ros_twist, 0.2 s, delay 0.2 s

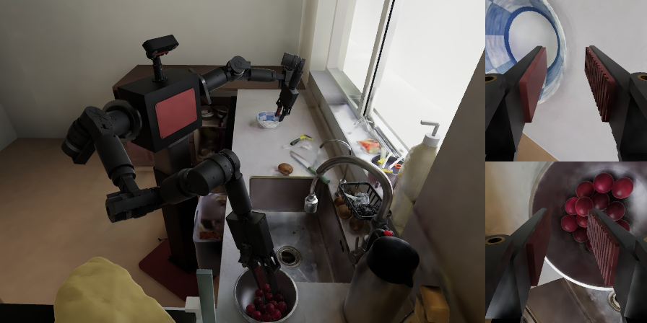R 732 -422 129, 34 -2 -94, -94 0 -34, 31. L 250 541 96, -35 18 -92, 81 -43 -40, 33. Camera 929 -826 824, -46 68 -57, 83 56 0

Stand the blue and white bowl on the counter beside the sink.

right_twist: {linear: {x: 0.000, y: 0.000, z: 0.000}, angular: {x: 0.00, y: 0.00, z: 0.00}}
right_gripper: {position: 0.034}
left_twist: {linear: {x: -0.015, y: 0.009, z: -0.036}, angular: {x: 0.00, y: 0.00, z: 0.00}}
left_gripper: {position: 0.034}
